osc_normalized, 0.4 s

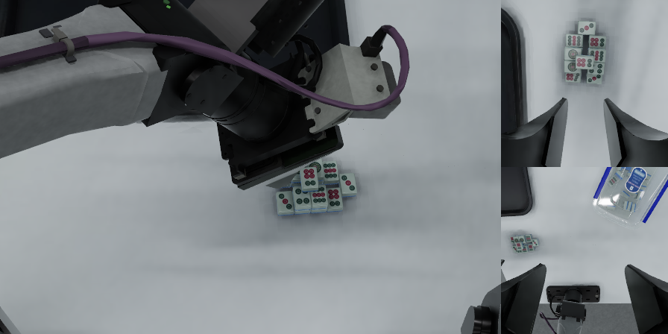R 271 -275 314, 49 0 -87, -1 -100 0, 87. L 196 -36 89, 8 -53 -84, -99 -15 0, 38. Camera -114 -1 717, 43 -1 -90, 0 -100 1

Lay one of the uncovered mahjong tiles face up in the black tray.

[0.000, 0.000, 0.000, 0.000, 0.000, 0.000, -1.00, 0.001, -0.008, -0.012, 0.000, 0.003, -0.018, 0.13]
